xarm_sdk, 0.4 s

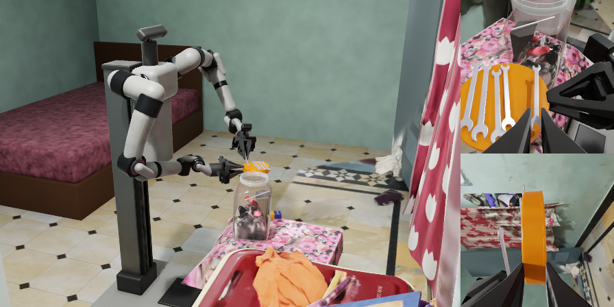R 312 142 191, 84 53 -5, -4 -3 -100, 19. L 316 189 229, 39 -80 -46, -89 -46 5, 9. Camera 929 -1646 950, -33 88 -34, 94 35 0
right.set_servo_cartesian([312.0, 142.1, 191.0, -92.6, -0.3, -57.7])
right.set_gripper_position(183)
left.set_servo_cartesian([316.3, 189.3, 229.3, 174.1, -62.2, -57.2])
left.set_gripper_position(87)

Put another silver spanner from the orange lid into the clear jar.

right.set_servo_cartesian([308.5, 142.0, 184.9, -93.2, -0.2, -57.6])
right.set_gripper_position(54)
left.set_servo_cartesian([318.4, 192.1, 241.0, 173.2, -61.8, -56.5])
left.set_gripper_position(0)
